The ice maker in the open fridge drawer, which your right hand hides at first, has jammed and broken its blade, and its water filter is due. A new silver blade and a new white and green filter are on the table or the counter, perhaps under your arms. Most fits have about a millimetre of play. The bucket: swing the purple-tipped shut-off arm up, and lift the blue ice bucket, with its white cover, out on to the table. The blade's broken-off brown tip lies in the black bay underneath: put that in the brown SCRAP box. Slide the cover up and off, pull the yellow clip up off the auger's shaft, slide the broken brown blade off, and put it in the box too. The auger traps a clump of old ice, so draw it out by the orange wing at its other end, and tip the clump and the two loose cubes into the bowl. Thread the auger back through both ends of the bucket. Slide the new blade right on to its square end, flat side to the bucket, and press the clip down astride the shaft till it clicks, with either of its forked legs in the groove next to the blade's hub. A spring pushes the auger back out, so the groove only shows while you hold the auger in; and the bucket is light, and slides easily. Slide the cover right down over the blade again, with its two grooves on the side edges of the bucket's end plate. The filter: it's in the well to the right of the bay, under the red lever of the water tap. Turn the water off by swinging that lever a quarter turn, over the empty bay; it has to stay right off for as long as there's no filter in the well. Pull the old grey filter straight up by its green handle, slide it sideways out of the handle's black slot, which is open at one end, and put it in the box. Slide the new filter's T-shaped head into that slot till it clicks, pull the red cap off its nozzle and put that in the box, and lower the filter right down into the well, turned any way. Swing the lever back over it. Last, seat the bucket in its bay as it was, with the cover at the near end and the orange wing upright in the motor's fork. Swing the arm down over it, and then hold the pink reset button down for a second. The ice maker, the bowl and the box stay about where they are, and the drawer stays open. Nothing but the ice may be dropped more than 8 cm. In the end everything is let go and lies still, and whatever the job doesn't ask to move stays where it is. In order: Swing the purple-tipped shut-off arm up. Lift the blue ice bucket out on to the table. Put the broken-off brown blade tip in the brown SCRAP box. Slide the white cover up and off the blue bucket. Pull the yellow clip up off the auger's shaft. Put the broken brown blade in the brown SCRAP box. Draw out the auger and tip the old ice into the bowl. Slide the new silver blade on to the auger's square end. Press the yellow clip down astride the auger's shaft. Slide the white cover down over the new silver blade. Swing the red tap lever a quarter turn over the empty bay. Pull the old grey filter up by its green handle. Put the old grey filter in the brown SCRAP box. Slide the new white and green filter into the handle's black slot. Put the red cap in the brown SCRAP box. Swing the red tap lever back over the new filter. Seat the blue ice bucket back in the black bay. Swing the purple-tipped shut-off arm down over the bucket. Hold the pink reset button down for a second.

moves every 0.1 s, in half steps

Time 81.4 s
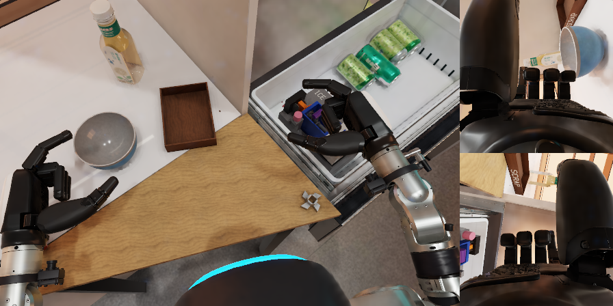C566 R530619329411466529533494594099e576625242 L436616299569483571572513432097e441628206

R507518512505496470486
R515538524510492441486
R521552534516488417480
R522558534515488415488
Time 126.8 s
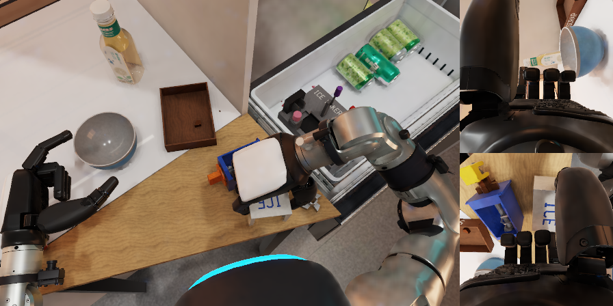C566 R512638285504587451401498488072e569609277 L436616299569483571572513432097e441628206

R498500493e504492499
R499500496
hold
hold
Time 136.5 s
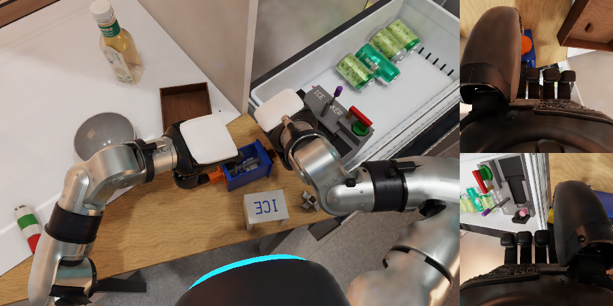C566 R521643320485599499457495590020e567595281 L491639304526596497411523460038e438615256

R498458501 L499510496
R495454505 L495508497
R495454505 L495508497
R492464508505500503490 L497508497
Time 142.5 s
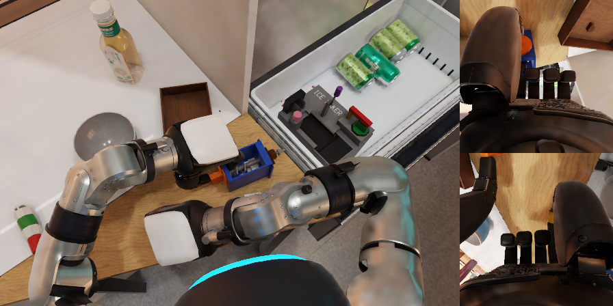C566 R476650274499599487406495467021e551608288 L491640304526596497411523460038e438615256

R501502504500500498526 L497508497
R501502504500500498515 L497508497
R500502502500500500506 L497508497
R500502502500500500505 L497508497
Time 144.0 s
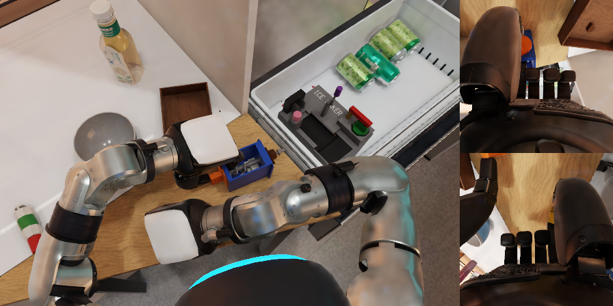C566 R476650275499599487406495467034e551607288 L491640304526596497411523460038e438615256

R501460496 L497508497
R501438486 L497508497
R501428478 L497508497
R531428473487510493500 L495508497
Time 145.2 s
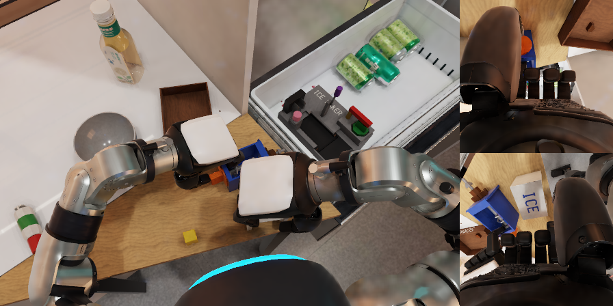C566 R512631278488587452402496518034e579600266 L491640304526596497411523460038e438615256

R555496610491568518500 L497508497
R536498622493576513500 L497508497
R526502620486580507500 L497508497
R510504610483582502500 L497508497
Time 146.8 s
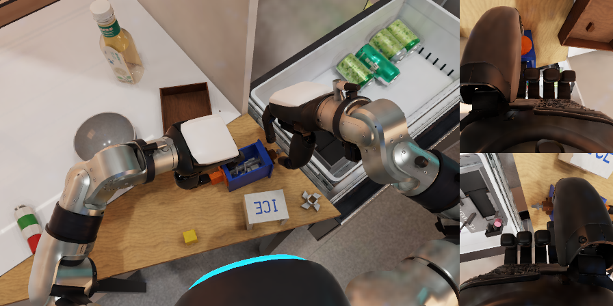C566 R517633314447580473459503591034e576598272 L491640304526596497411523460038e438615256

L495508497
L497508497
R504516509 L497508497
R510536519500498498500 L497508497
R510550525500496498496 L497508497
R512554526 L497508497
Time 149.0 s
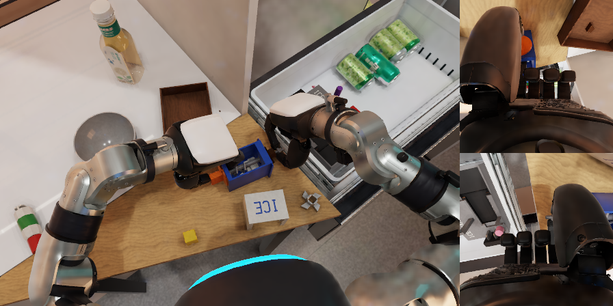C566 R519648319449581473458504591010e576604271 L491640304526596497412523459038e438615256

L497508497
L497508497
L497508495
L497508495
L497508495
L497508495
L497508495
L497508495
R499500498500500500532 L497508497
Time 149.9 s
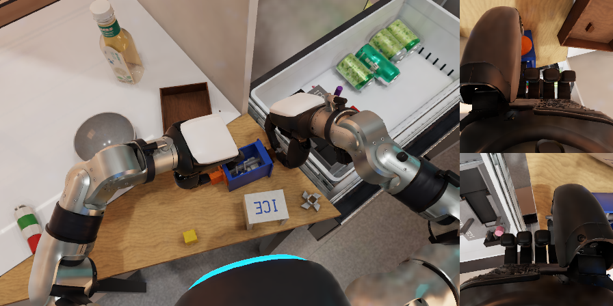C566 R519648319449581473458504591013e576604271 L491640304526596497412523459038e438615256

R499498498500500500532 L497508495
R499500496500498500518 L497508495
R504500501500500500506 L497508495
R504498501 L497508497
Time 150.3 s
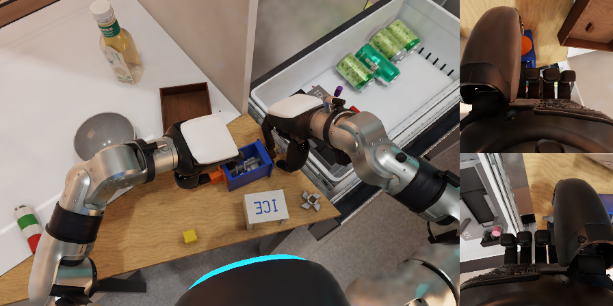C566 R518648318448581471456504590030e576604271 L491640304526596497412523459038e438615256

R505498503 L497508495
R505500503 L497508495
R500500500504504501500 L497508495
R495500497507504504500 L497508495
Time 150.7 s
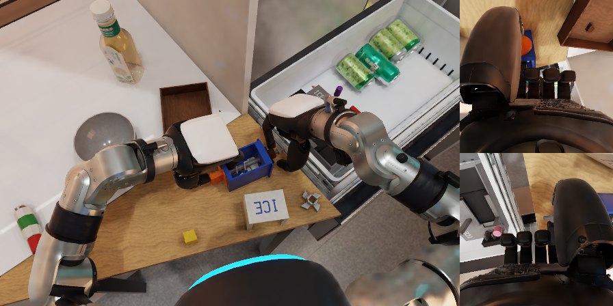C566 R518648318448581473458503591030e576605270 L491640304526596497412523459038e438615256

R489500495511504507500 L497508495
R488496499513502507500 L497508497
R491494502511502505500 L497508497
R495494503508500502500 L497508495
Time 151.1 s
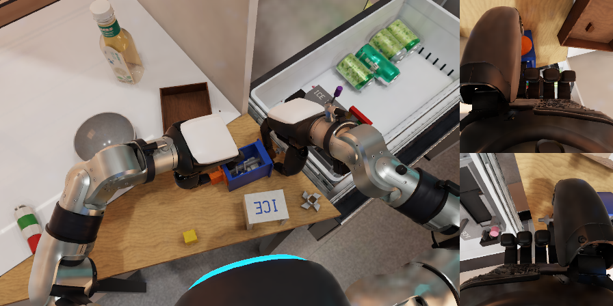C566 R517649317444580477460498591030e577605269 L491640304526596497412523459038e438615256

R497496503504500499473 L497508495
R500498502504498499473 L497508495
R500498502502498499485 L497508495
R497496503504498501486 L497508495
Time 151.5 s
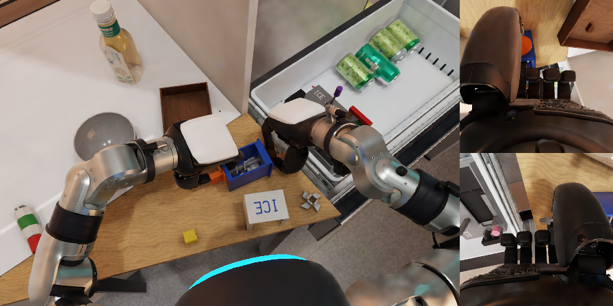C566 R517649318445580478460498592019e577605268 L491640304526596497412523459038e438615256

R496496501502498500492 L497508495
R495494503504498501493 L497508495
R495494503504498501494 L497506495
R495494505 L497506495
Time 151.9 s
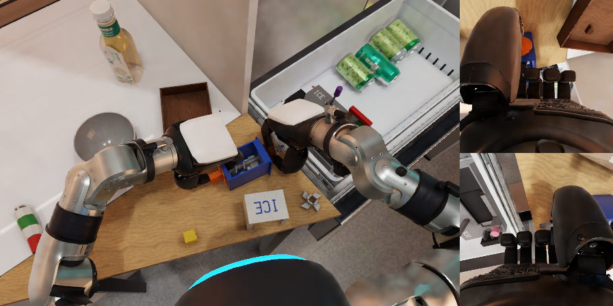C566 R517649317445580477459498591014e577605268 L490640305526596497412523458037e438616256

R497496505 L499504496
R497496503 L499504496
R500498502502500500504 L501504496
R500498502
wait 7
R502504499
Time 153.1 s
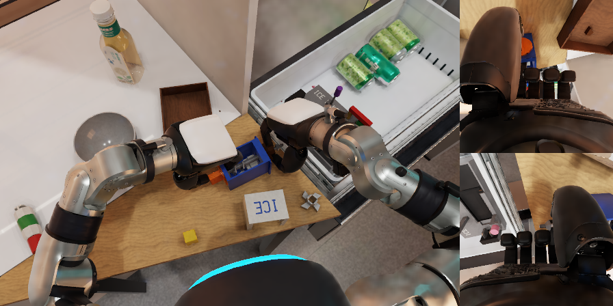C566 R517648317445580478459497591013e577606268 L490640305526597497412522458037e438616255

R505508497
R507510496
R508514492
R508512492
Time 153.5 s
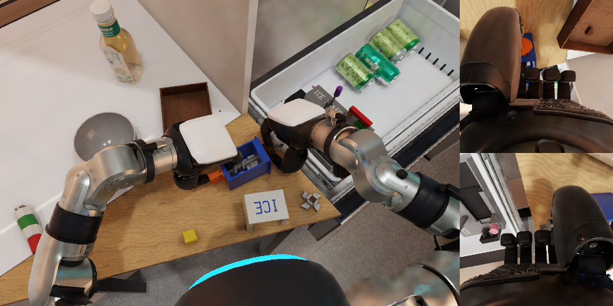C566 R517649318444580480459494591009e578606267 L490640304526597497412522458037e438616255

R508510492
R508508492495500497500
R508508494
R508508494494502499500
R506508491494502499500
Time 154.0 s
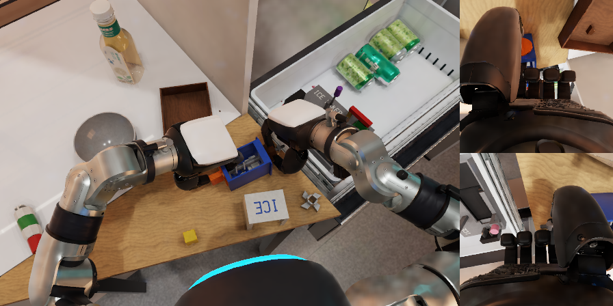C566 R517649318444580480459494591007e578606267 L490640304526597497412522459037e438616255

R506508493
R506508493
R503506495
R503506495
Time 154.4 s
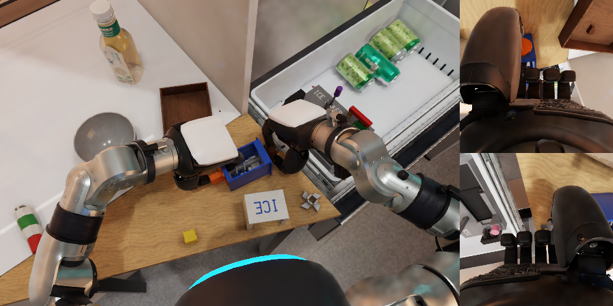C566 R517649317444580480459495591007e578606267 L490640304526597497411522459037e438616255

R503506495
R501506496
R501504496
R501504496
R500504498
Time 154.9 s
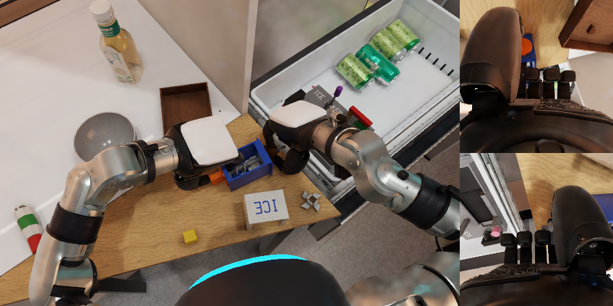C566 R518650317444580479460496591006e578606267 L491640304526597497411522459037e438616255

hold
hold
hold
hold
hold
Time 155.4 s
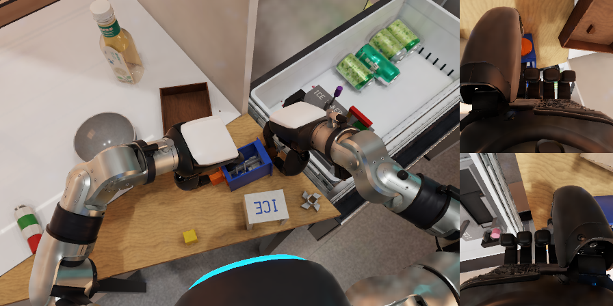C566 R518650317444580478459497591006e578606267 L491640304526597497411522459037e438616255

R500498502502500500539
R500498502502500500539
R500498500500500500523
R500498502500500500507
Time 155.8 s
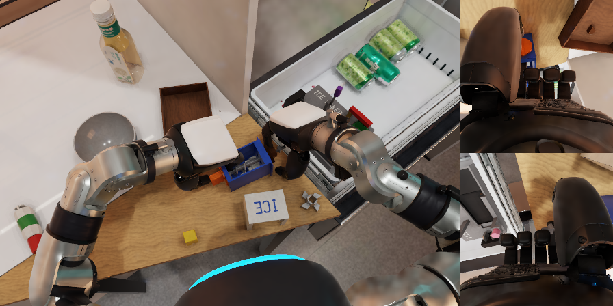C566 R518650317444580478459496591035e578606267 L491640304526597497411522459037e438616255

hold
hold
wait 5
R500496502 L500500502497500505490
R499490506498498500500 L503498503496500509490
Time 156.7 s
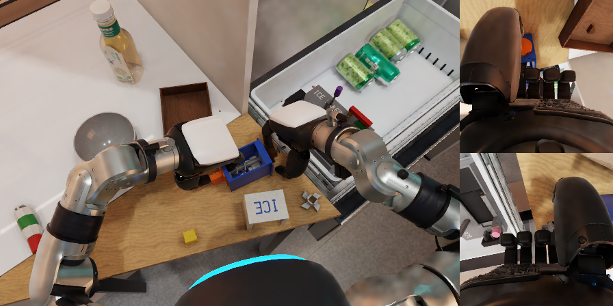C566 R518649317444580478459496591035e578606267 L491640304524597496411520459037e438615256

R498488508 L505498503493500513490
R500488508496498501500 L505498503492498515490
R501496502 L503498503494498509490
hold
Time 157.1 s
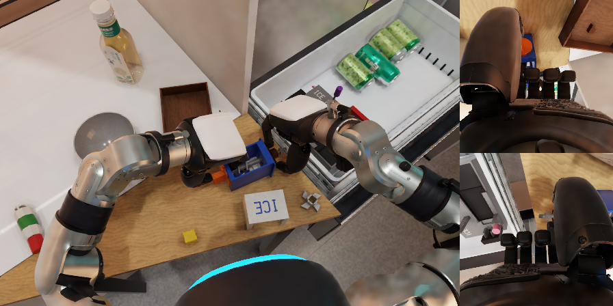C566 R518648318445580476458498591036e577605268 L492640305517598493410513459037e440613259

hold
hold
hold
hold
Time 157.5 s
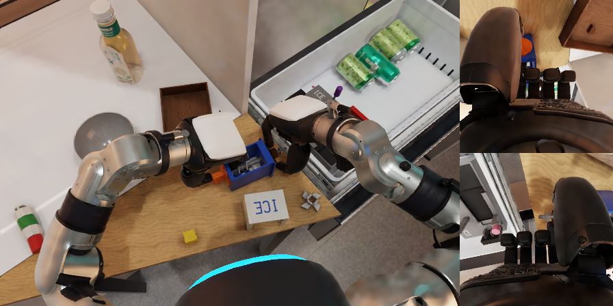C566 R518648318444580476458498591036e577605269 L492640305517598492410513458037e440613260

R498496501
R498494501
R498496500
hold
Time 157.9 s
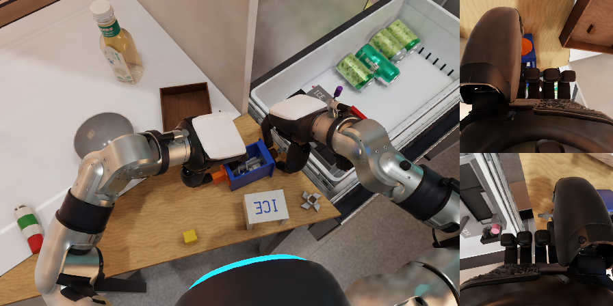C566 R517647318444580476458498591036e577605269 L492640305518598492410513458037e440613260

R500498500500500500467
R500498500500500500467
R498498501502500500486
R495496503502498500493
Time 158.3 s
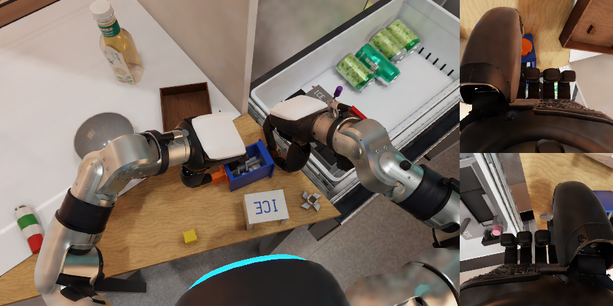C566 R518648318445580475459500591019e577605269 L492640305517598492410512458037e440613260

R496496501502498500493
R496496501502498500493
R496496501
R498496501
R498496501
R498498501
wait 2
R503500503
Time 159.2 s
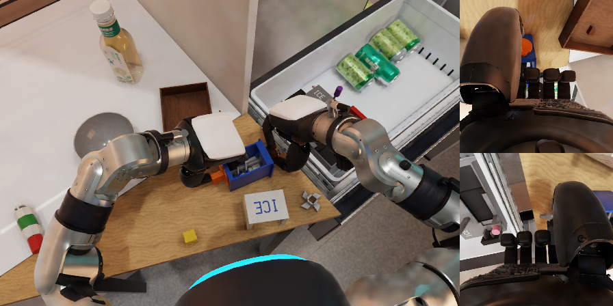C566 R518648318445580475458499591019e577605269 L492640305517598492410512458037e440613260

R507504506
R518502511
R527504515
R539502518
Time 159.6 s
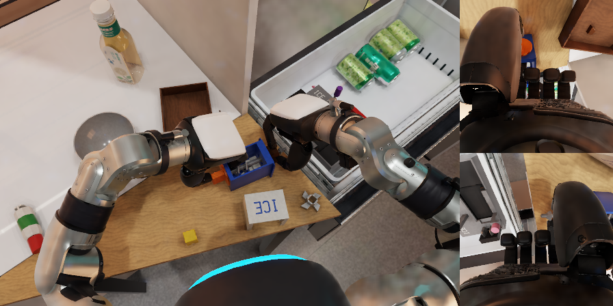C566 R519648319445579474455498589019e578604268 L492640305517598492410512458037e440613260

R544502521499506498490
R547502520499508498490
R547502520499506498490
R547502520498506500490
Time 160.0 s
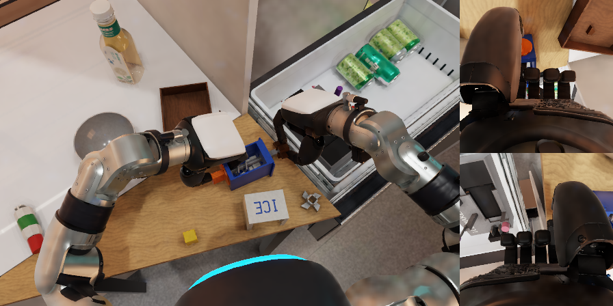C566 R524647322445580475455497589019e579603266 L492640305517598492410513458037e440613260

R547502518498506500490
R536504513496508499490
R524508504495506497490
R516510496493506496490
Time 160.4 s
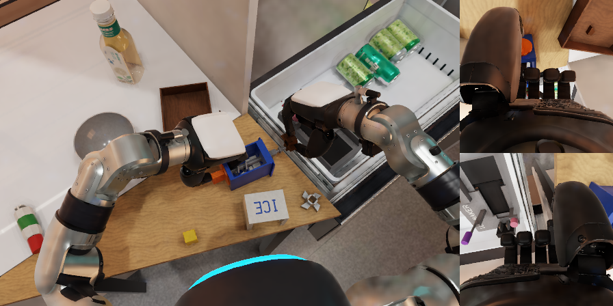C566 R528646325444580478456494590019e579602266 L492640305517598492410512458037e440613260

R516514494493504496490
R516514492493504496490
R516514494493504496490
R512512495492504498490
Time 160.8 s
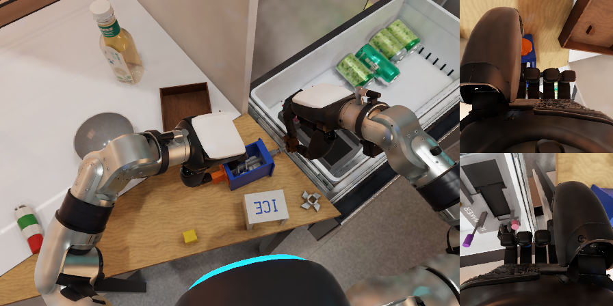C566 R529647324445580477457496590019e579602266 L492640305517598492410512458037e440613260

R507508496496504499490
R505504497
hold
R498496501
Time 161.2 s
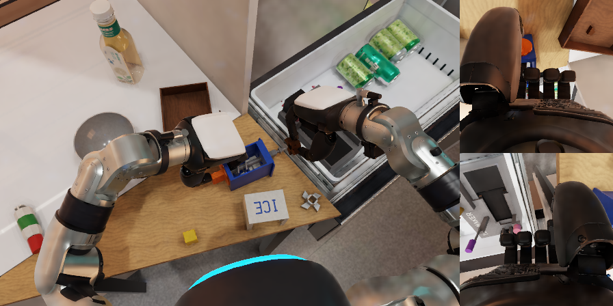C566 R530648324445580476458498591019e579602265 L492640305517598492410512458037e440613260

hold
hold
hold
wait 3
L500498500500500500514
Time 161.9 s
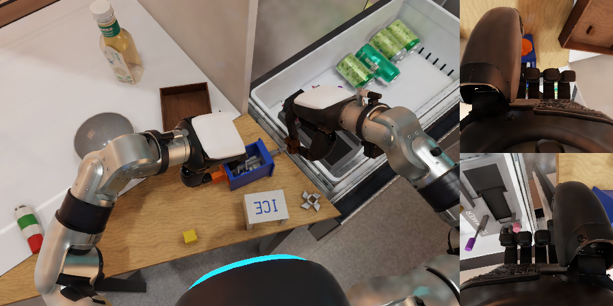C566 R530647324445580477458498591018e579602265 L492640305517598492410512458037e440613260

L500496500500500500512
L500496500500500500529
L500494502502500500525
L500494502502500500515
